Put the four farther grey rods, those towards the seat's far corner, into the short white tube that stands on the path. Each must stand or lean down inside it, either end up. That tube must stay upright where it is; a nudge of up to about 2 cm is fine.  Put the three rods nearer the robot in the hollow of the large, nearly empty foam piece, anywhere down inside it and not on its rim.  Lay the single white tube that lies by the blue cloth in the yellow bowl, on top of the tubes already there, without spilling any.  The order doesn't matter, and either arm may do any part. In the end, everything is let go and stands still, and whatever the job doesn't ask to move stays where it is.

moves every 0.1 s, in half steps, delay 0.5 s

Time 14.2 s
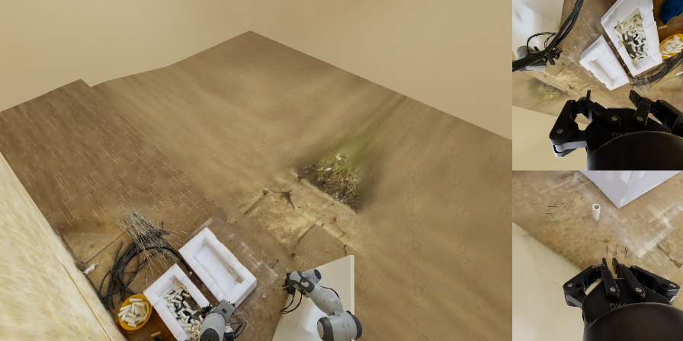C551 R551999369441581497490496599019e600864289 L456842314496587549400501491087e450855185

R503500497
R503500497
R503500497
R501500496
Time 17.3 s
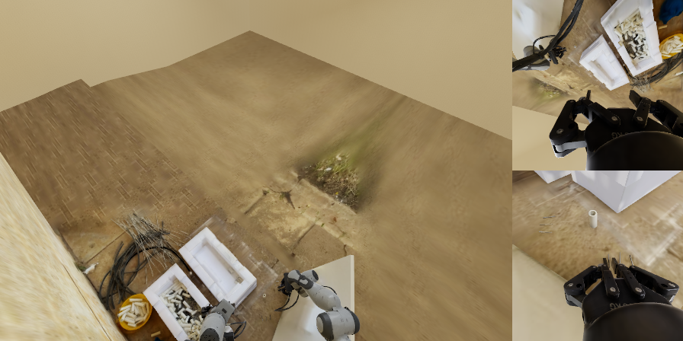C551 R541999369436577495493500600011e600869294 L456842314496587549400501491087e450855185

R500504500
R500504500
R500504500
R500504500
R500504500
R500496500
R498486501
R493468498507494491499
R487454494515486482499
R476454487523478469499
R472466482528474460499
R471474483531470455499
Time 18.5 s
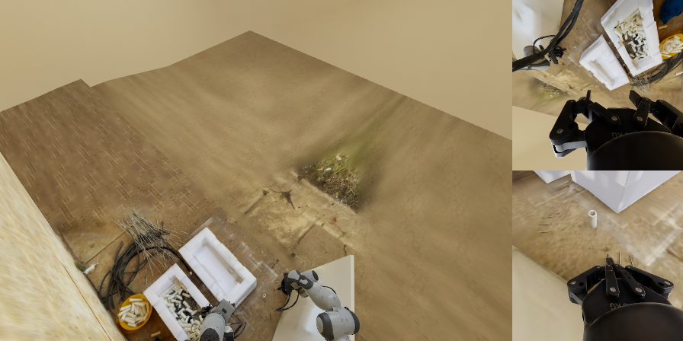C551 R541999369436577496494500600002e599868293 L456842314496587549400501491087e450855185

R472472482532470453499
R476470485532470453499
R476472485534470454499
R474476486534472454499
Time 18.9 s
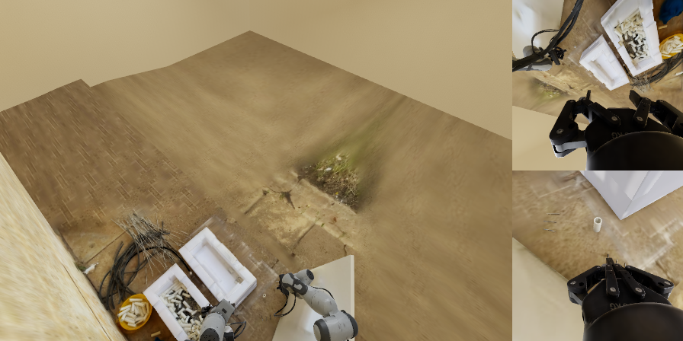C551 R538998367449586499480489597002e592861287 L456842314496587549400501491087e450855185

R476478487533474456499
R487484492522484471499
R483488493523482470499
R481492494525476463499
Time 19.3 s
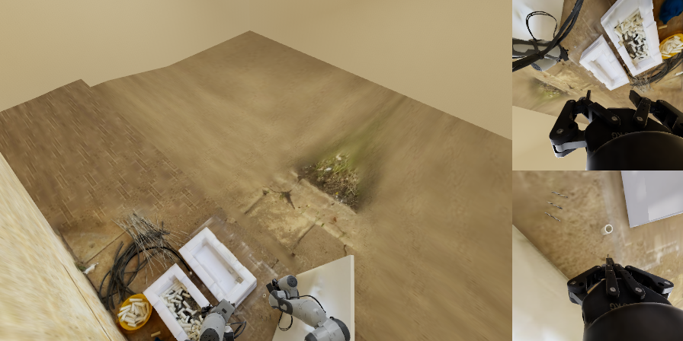C551 R531992364478597513452478585002e579854276 L456842314496587549400501491087e450855185

R476494492523484470499
R471496491525482470499
R478498499529472462499
R462500488536472457499
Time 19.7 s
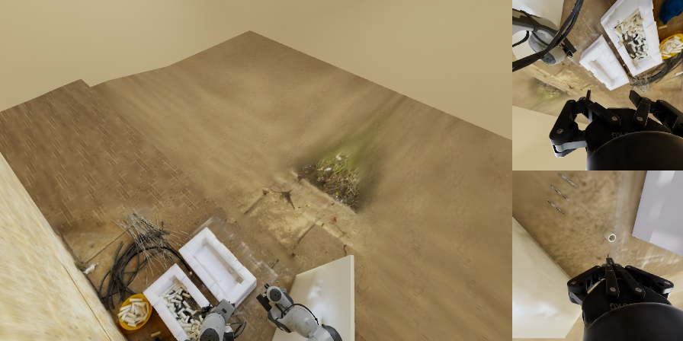C551 R526988361500595530432478570002e569852268 L456842314496587549400501491087e450855185

R454500485535474460499
R474496499524482472499
R488496502515488484499
R498496505506496494499
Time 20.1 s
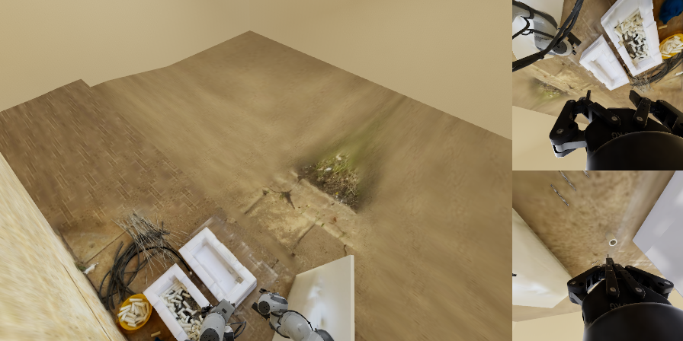C551 R521987359515587547416486553002e561853263 L456842314496587549400501491087e450855185

R499496503
hold
hold
hold
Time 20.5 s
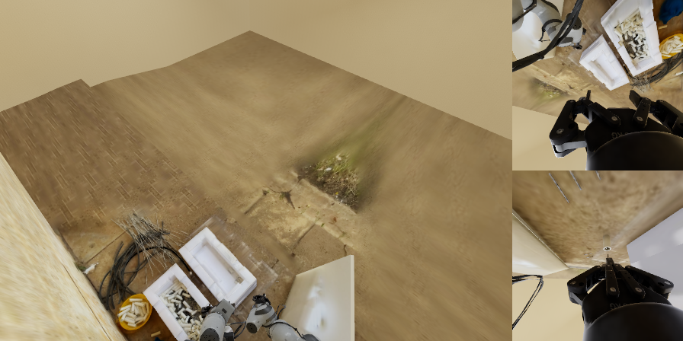C551 R514988356525571566407499536002e551856258 L456842314496587549400501491087e450855185

hold
R501504502
R500510500
R500520500
R498526501
R499524503
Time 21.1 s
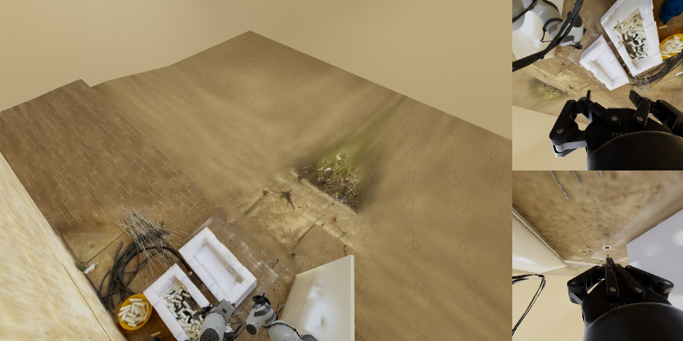C551 R513987356525569568406499535002e550856257 L456842314496587549400501491087e450855185

R499522503
R497514503
R498512501
R498506501500498500517
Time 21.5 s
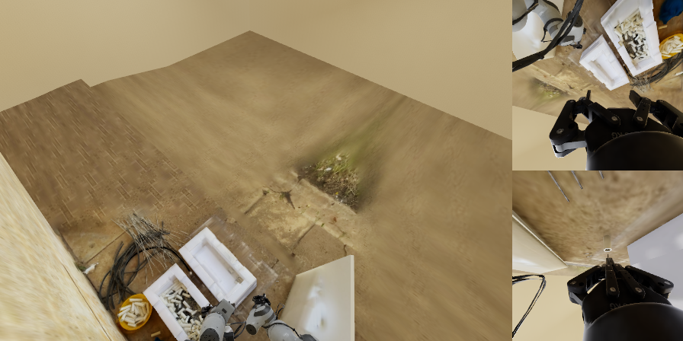C551 R514990356526569568406500535002e549857258 L456842314496587549400501491087e450855185

R498504501500498500517
R499502503500500500514
R500502500500500500505
hold
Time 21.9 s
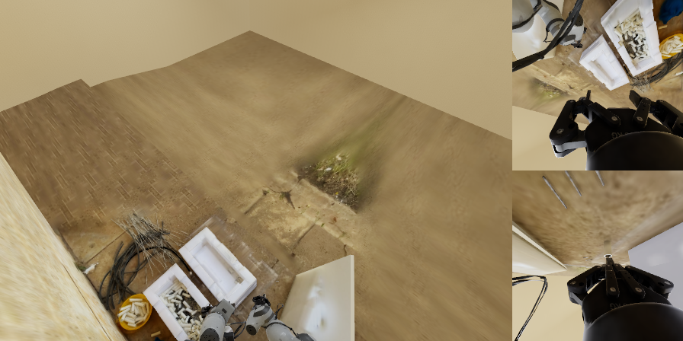C551 R514994356526569568406500535002e546859259 L456842314496587549400501491087e450855185

hold
hold
hold
R503494501499502503500
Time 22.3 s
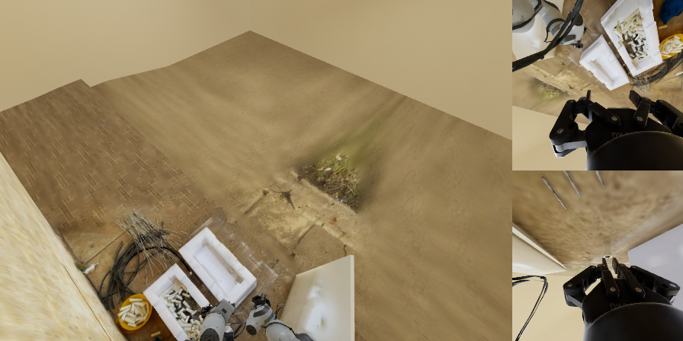C551 R513994356525569568406500535019e546860259 L456842314496587549400501491087e450855185

R503486503498504505500
R516480509489512517500
R527482511482518526500
R541492519473526537500
R545502520471530542500
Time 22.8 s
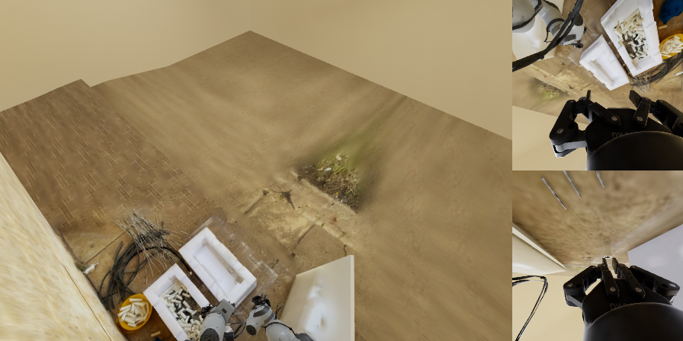C551 R514994356525569568406500535018e547859260 L456842314496587549400501491087e450855185

R543512519467532546500
R542514517467532546500
R538514518467532546500
R536514517471528542500
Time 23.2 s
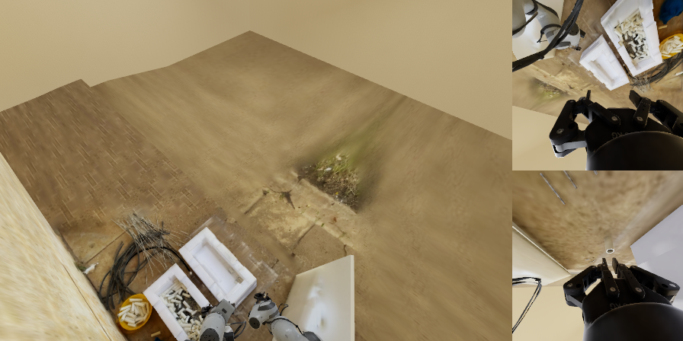C551 R519991359520580557413488549018e554856263 L456842314496587549400501491087e450855185

R519508510482516528500
R521508512481518530500
R520514510477526536500
R527508516480520533500
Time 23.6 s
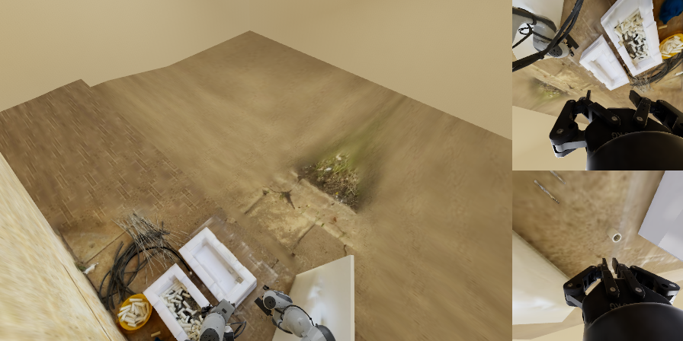C551 R527993363506593537432476569018e564855270 L456842314496587549400501491087e450855185

R534508524480520535500
R518510515474528541500
R537512525471532549500
R550514533471532549500
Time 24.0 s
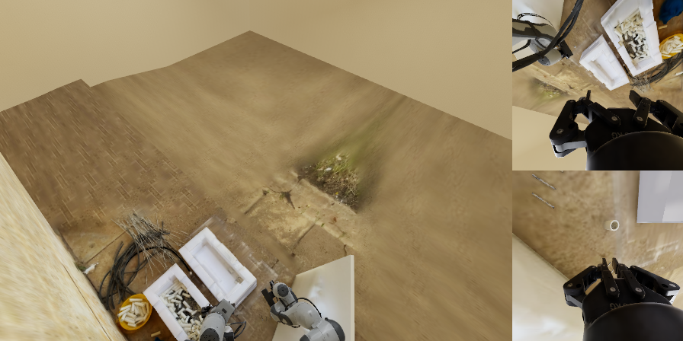C551 R533995365489597523451475584018e576855277 L456842314496587549400501491087e450855185

R530512525474530545500
R525508523477528542500
R521506516483520529500
R517504513488512521500
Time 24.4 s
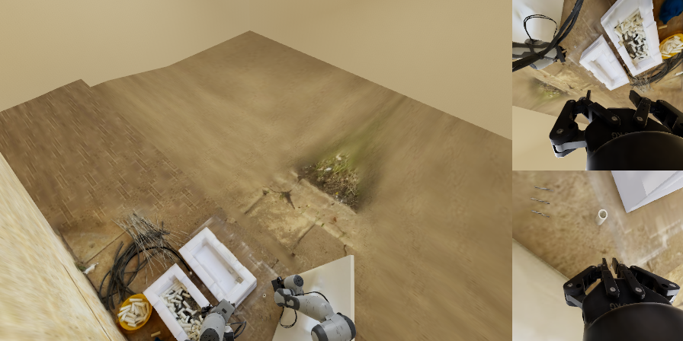C551 R540998369466594511476481595018e592859284 L456842314496587549400501491087e450855185

R502500506494506508500
R495498504
hold
hold
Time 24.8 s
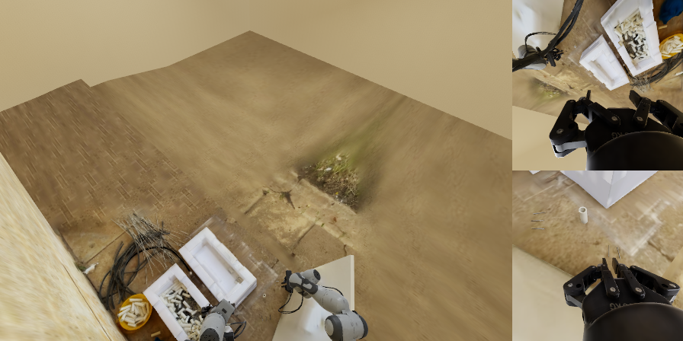C551 R549999374441580504502496600018e610867290 L456842314496587549400501491087e450855185

hold
hold
R491504499
R478508499
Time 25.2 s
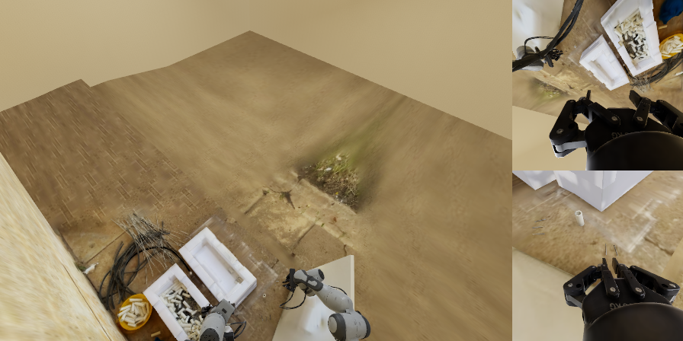C551 R550999375436576503506500600018e614870291 L456842314496587549400501491087e450855185

R463514503
R457518505
R462516505
R470512504
R486510503
R497512503
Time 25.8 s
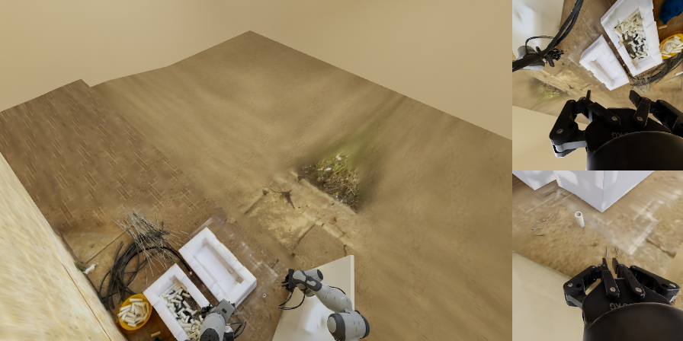C551 R547999375436577503506500600018e613871292 L456842314496587549400501491087e450855185

R503510503
R499508504
R497506503
R498506501
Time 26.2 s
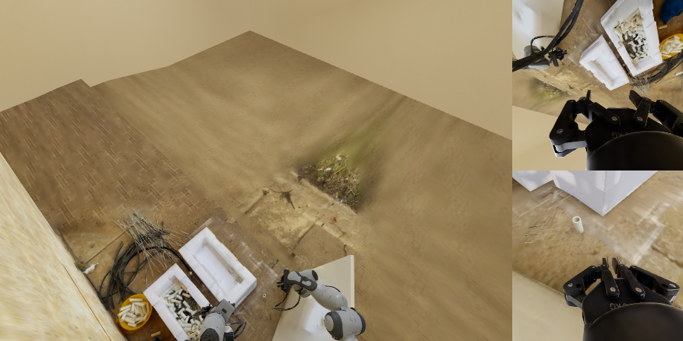C551 R540999375436577503506500600018e610873295 L456842314496587549400501491087e450855185

R501506502500498500482
R501504502500498500482
R501504502500498500485
R500504500500500500495
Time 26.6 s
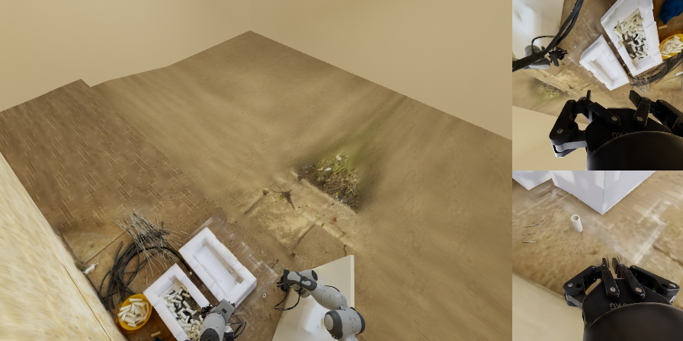C551 R540999375436577504506501600018e610874296 L456842314496587549400501491087e450855185

R500504500
R500504500
R500504500
R500504500
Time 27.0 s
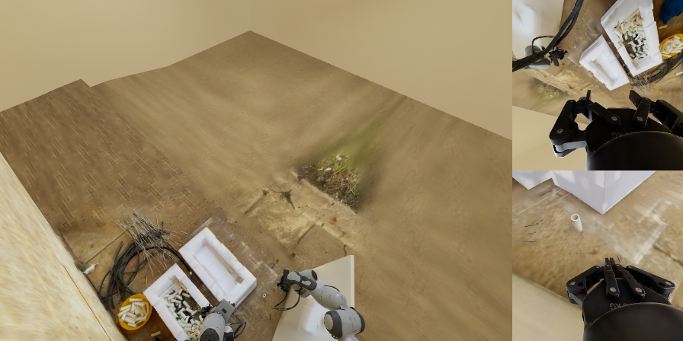C551 R540999376436577503506500600004e610875296 L456842314496587549400501491087e450855185

R500504500
R500504500
R498494501
R498486501502498499499
R494468494509492488499
R487454488514484480499
R477454478521476465499
R475466477527470456499
R476474475529468451499
R476472475529466451499
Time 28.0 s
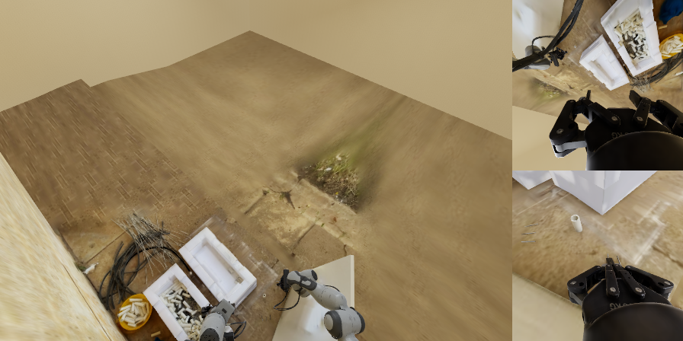C551 R540999376436577504504499600002e609873295 L456842314496587549400501491087e450855185

R479472476529466449499
R477472476531468451499
R475476477531468451499
R477478476531468451499
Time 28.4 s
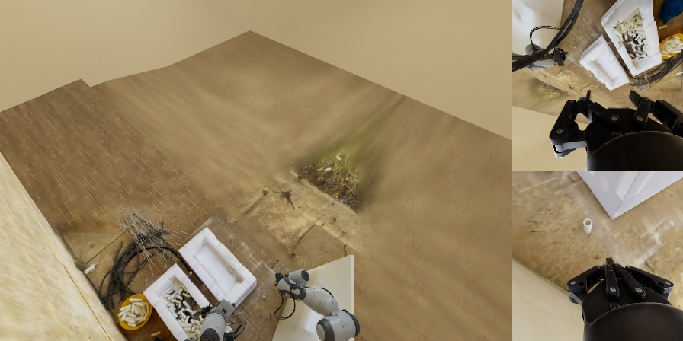C551 R535996372456590508483483597002e595862287 L456842314496587549400501491087e450855185

R476482481533468450499
R473486478534468452499
R469494477536466451499
R465494479536466451499
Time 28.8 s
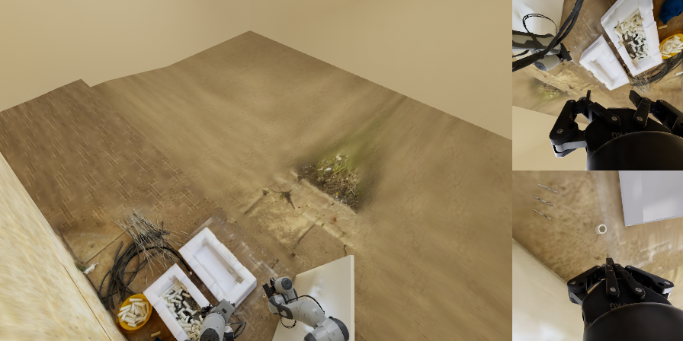C551 R528990367485597521450475583002e578855276 L456842314496587549400501491087e450855185

R465498480535470456499
R468498482532472459499
R479496488523478470499
R485496493514486480499
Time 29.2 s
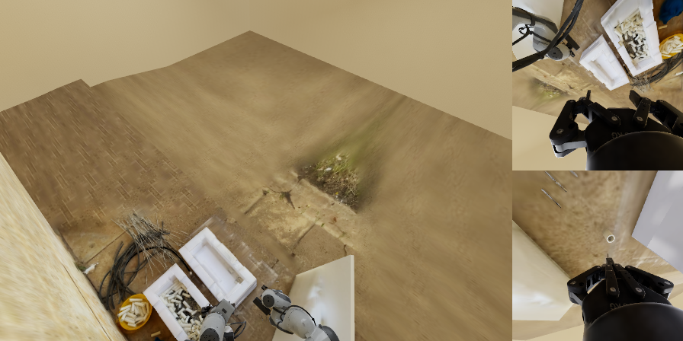C551 R522988361510591541424480562002e565853267 L456842314496587549400501491087e450855185

R497496503506494492499
R499496504
R499498504
R499498503
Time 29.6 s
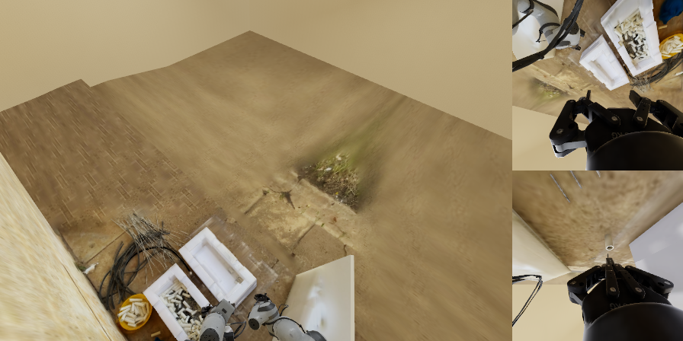C551 R515988356524573564408496539002e555854261 L456842314496587549400501491087e450855185

hold
hold
hold
R499504503
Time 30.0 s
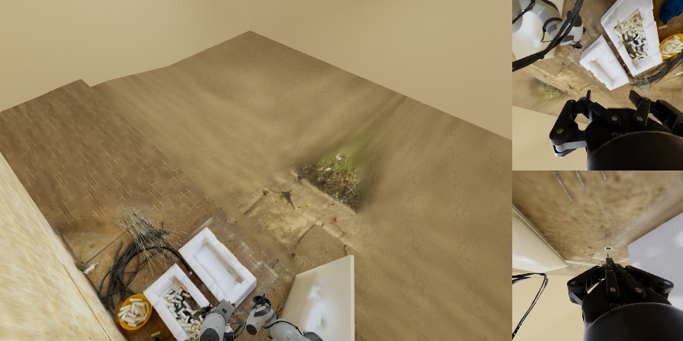C551 R514988355526569568406500535002e553855260 L456842314496587549400501491087e450855185

R499510503
R499520503
R498524501
R498522501
R498518501
R499512503
R499510503
R499504503500500500517
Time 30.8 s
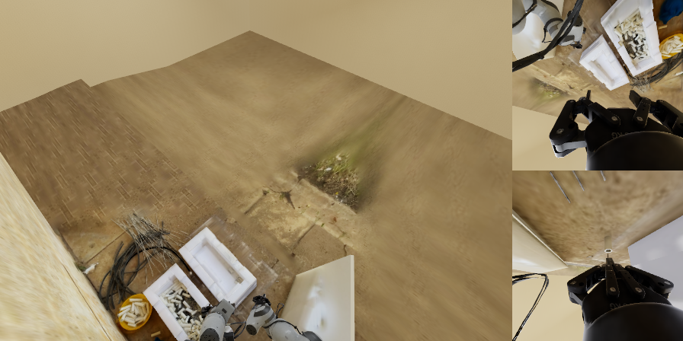C551 R514990355526569568406500535002e551857261 L456842314496587549400501491087e450855185

R500502500500500500517
R500500500500500500514
hold
hold
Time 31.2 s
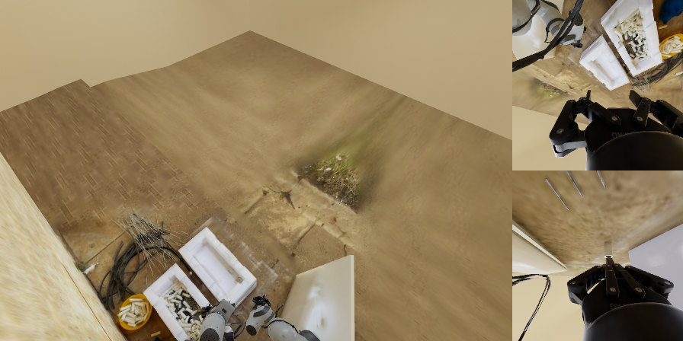C551 R514994355526569568406500535002e549858262 L456842314496587549400501491087e450855185

hold
hold
R503492503499502503500
R506484504498502505500
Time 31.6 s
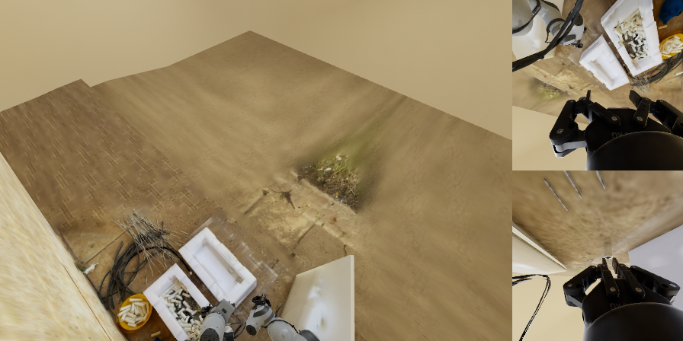C551 R514994356526569568406500535019e549859262 L456842314496587549400501491087e450855185

R520480514485512518500
R535482521474520528500
R549494536465524538500
R551506537462528543500
R545518531460528544500
R524508519476516528500
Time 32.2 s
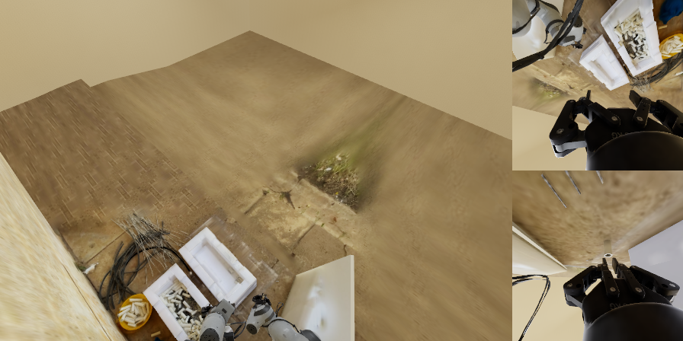C551 R514993356525571566407497538018e551858263 L456842314496587549400501491087e450855185

R521510516477516525500
R511508507481514519500
R533510528473516531500
R539512533469524539500
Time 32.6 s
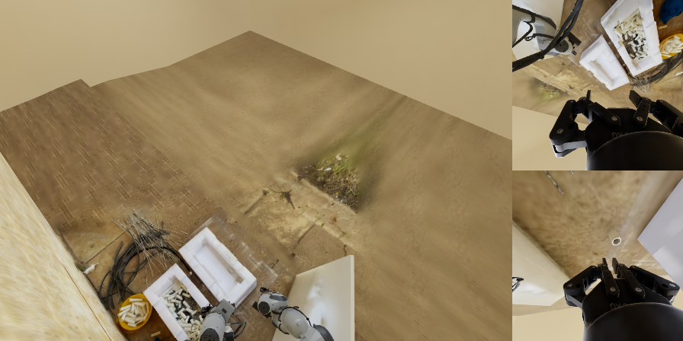C551 R525992364513589543420484557018e562855269 L456842314496587549400501491087e450855185

R523512524475516530500
R525508529475516532500
R521512524467526539500
R548512545461530552500
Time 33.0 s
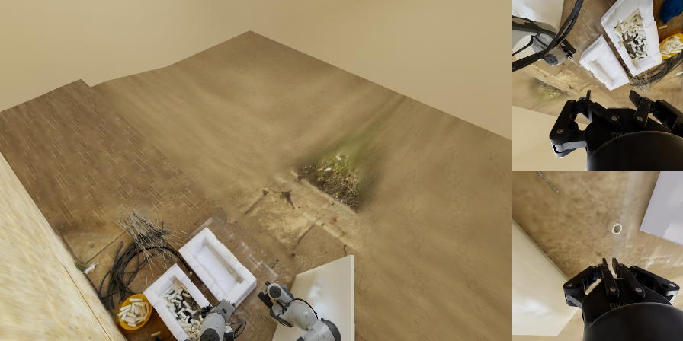C551 R530994368500596528431480570018e571856276 L456842314496587549400501491087e450855185

R559516553461530550500
R533514539464528547500
R528510537467526544500
R525504529478518533500
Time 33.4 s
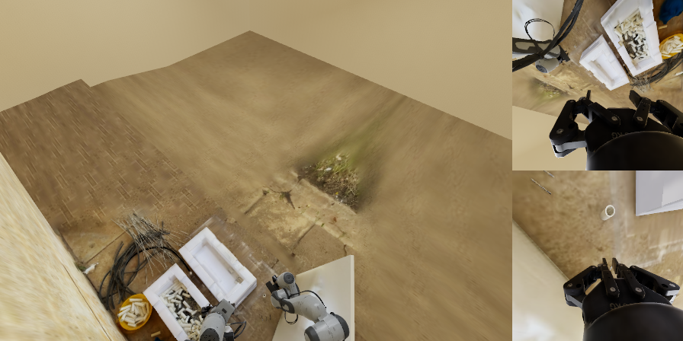C551 R536997372480598510449481584018e584860285 L456842314496587549400501491087e450855185

R519504523485512524500
R499500509493506509500
R492498503
hold
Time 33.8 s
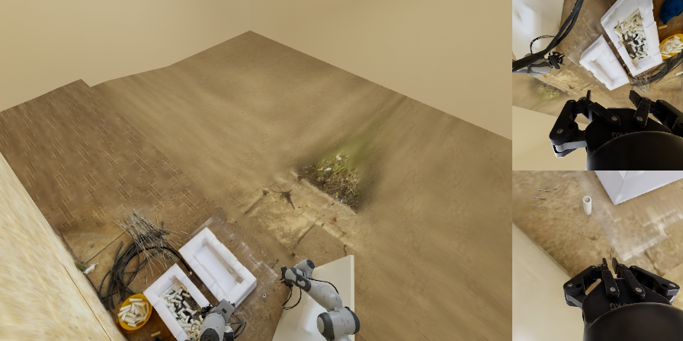C551 R548999381449585493475494597018e602871295 L456842314496587549400501491087e450855185

hold
hold
hold
hold
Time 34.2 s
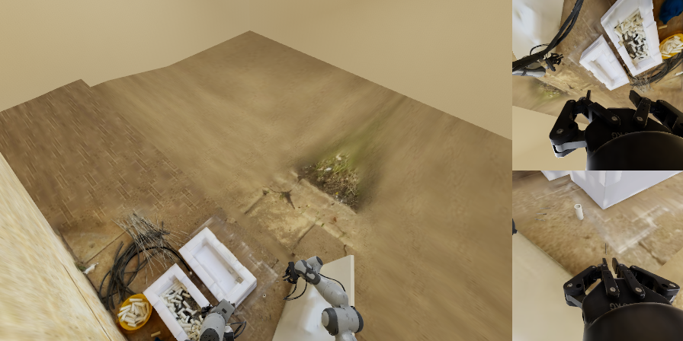C551 R551999385436576489484500599018e609878299 L456842314496587549400501491087e450855185

R489504498
R477508495
R464514494
R457518494
R463516496
R470512498500504500500
R485508499
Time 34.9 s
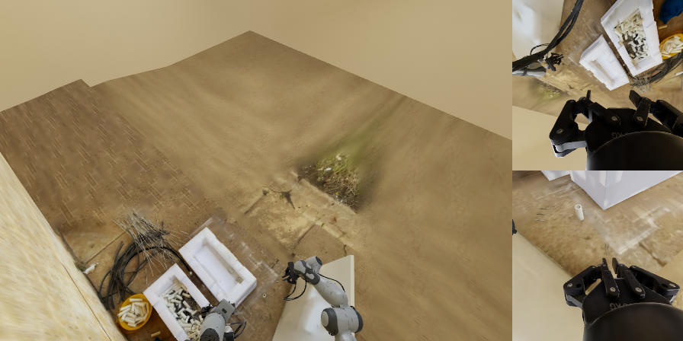C551 R550999384437576489483500599018e608878299 L456842314496587549400501491087e450855185

R494510500
R500508500
R501508502
R499506503
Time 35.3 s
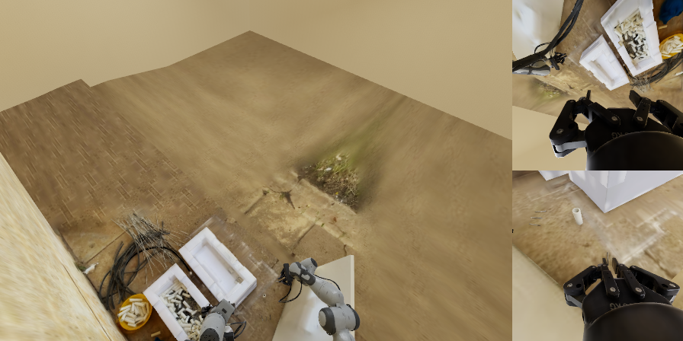C551 R542999383437577489484500599018e605879300 L456842314496587549400501491087e450855185

R499506503
R499504503501500502483
R499504503501500502483
R499504503501500502485
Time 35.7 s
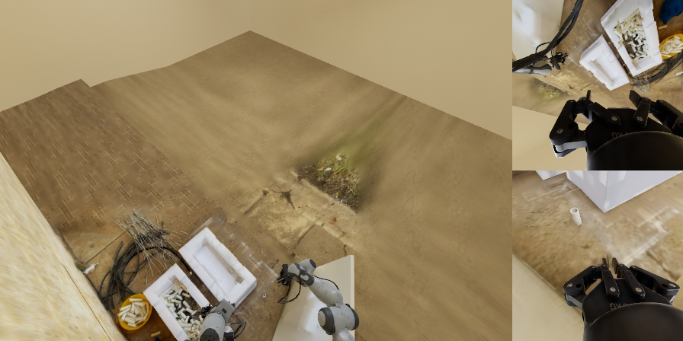C551 R541999383437577490485501599018e605879301 L456842314496587549400501491087e450855185

R498504501
R498504501
R498504501
R498504501
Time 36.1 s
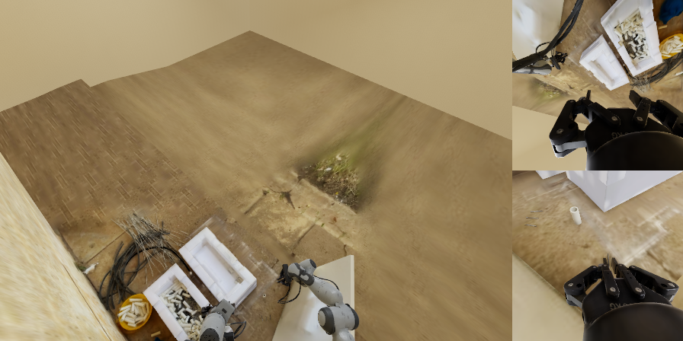C551 R541999383437577490485500599010e605880301 L456842314496587549400501491087e450855185

R498504501
R498504501
R498504501
R498496501
R500486500500498500499
R494470494507492491499
R489454487515488482499
R476454475525482468499
R471462466530476460499
R470470464533472454499
R473470465533472454499
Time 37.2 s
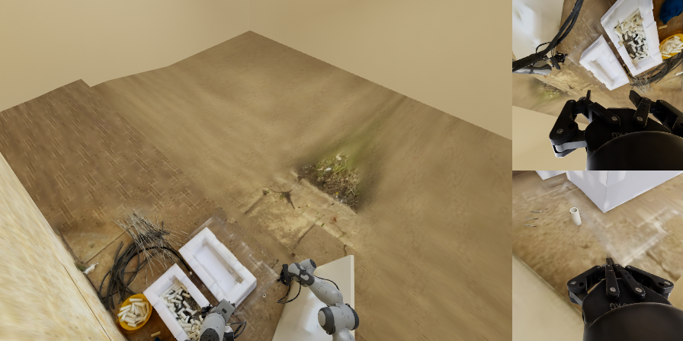C551 R541999383437577490483499599002e604878300 L456842314496587549400501491087e450855185

R475472466535474456499
R475472466537474455499
R473476465537474455499
R473476465537474455499
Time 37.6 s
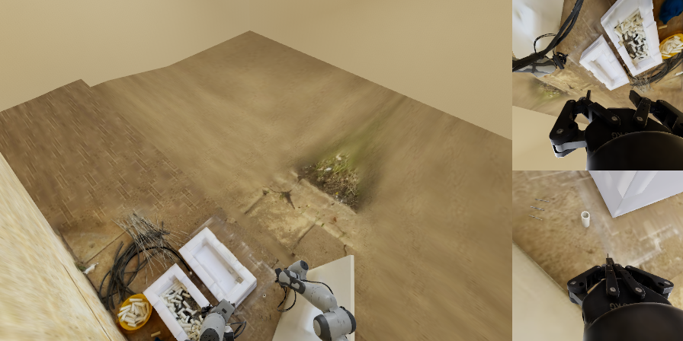C551 R536996378457590498466486593002e593866292 L456842314496587549400501491087e450855185

R471484468537472455499
R471488468537474455499
R468492469539474454499
R468494469540472456499
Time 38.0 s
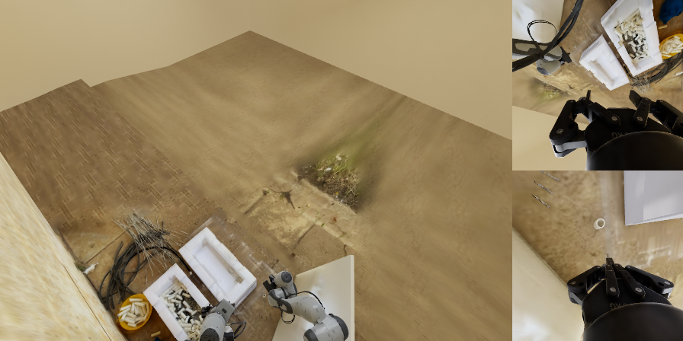C551 R529990371485598516441479578002e579857280 L456842314496587549400501491087e450855185

R466496470538474459499
R467498473535476462499
R475494483527484473499
R484494491518490485499
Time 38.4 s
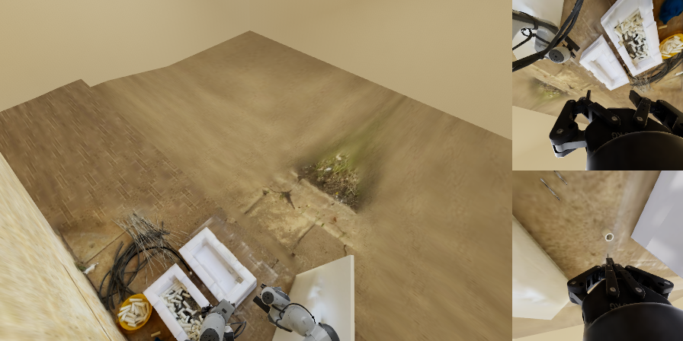C551 R522988363510591539420484558002e566854269 L456842314496587549400501491087e450855185

R499496503508496493499
R502496506
R501496504
R499496504
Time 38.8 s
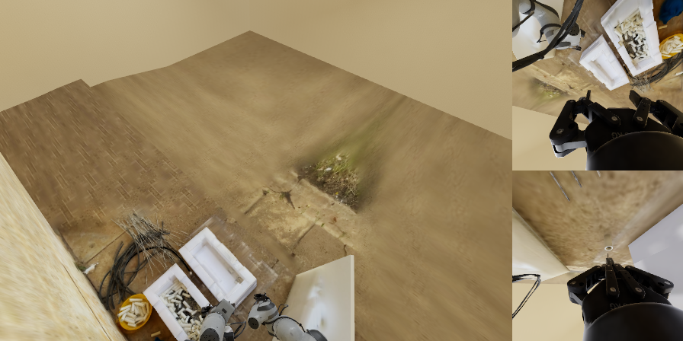C551 R514988356524574563408498538002e556855262 L456842314496587549400501491087e450855185

R501496502
R501496502
R501496502
R501496502
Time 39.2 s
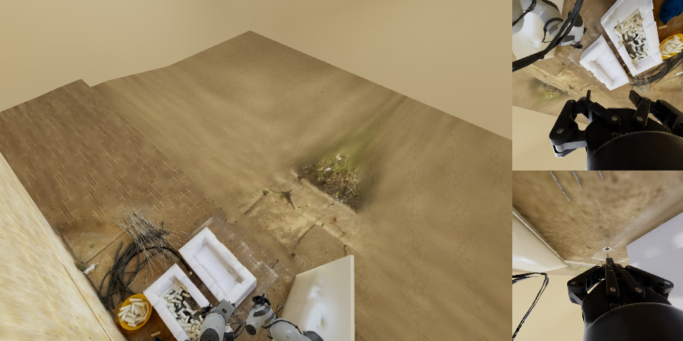C551 R513988355526569568406500535002e553855261 L456842314496587549400501491087e450855185

R501496502
R501496502
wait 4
R501506502
R501510502
R501520502
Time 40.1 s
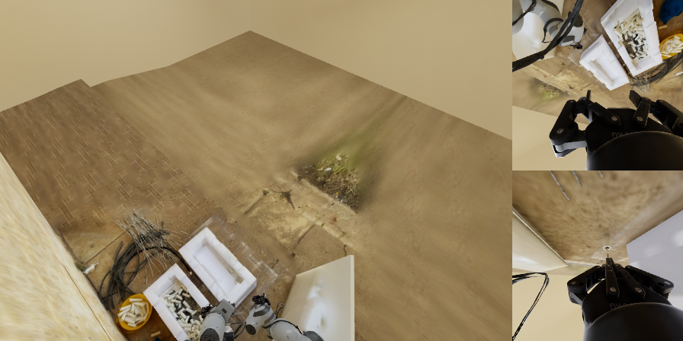C551 R513987356526569568406500535002e553856261 L456842314496587549400501491087e450855185

R499524504
R498524505
R497522503
R496516501
R499512503
R497506503498500501517
R498506501498500501517
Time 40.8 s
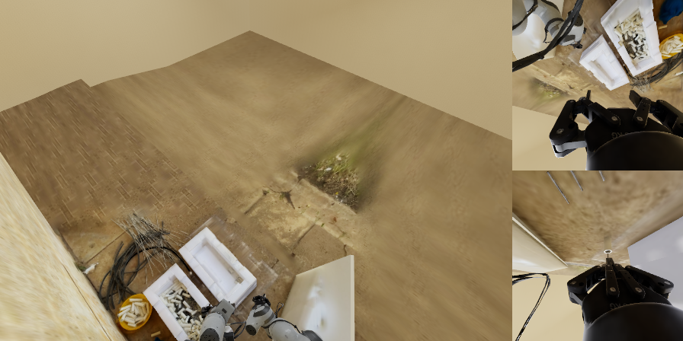C551 R514991356526568568406500535002e551857262 L456842314496587549400501491087e450855185

R498504501498500501515
R498504501500500500505
R498504501
R498504501
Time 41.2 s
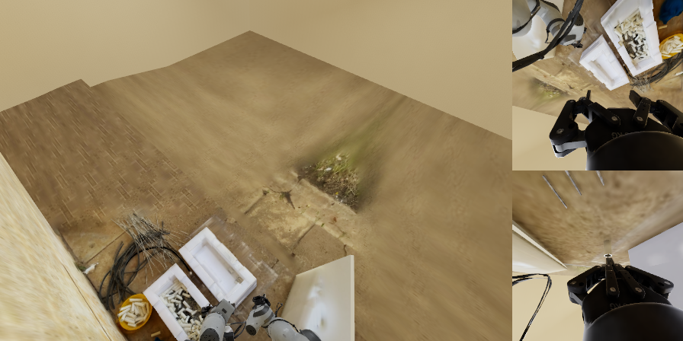C551 R514993356526568568406500535003e550858263 L456842314496587549400501491087e450855185

hold
hold
hold
hold
